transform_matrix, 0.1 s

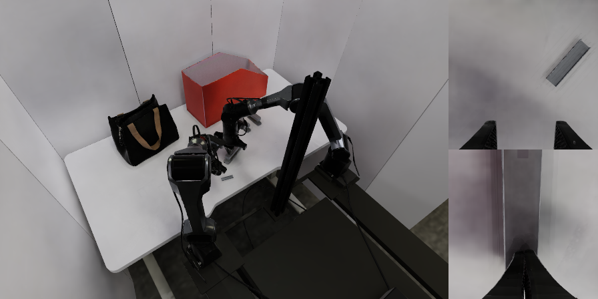R 285 0 53, -2 -1 -100, -91 -42 2, 0. L 225 128 87, 9 -22 -97, -91 -42 1, 36. Camera -331 437 992, 53 -35 -78, -55 -84 0
right matrix: 0.417 -0.909 -0.019 0.285 -0.909 -0.417 -0.014 0.000 0.005 0.023 -1.000 0.053; gripper: 0.000
left matrix: 0.408 -0.908 0.094 0.225 -0.881 -0.419 -0.222 0.128 0.241 0.008 -0.971 0.087; gripper: 0.036

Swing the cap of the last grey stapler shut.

right matrix: 0.416 -0.909 -0.025 0.282 -0.909 -0.415 -0.030 0.000 0.017 0.035 -0.999 0.054; gripper: 0.018
left matrix: 0.408 -0.908 0.095 0.225 -0.881 -0.419 -0.222 0.128 0.241 0.007 -0.970 0.087
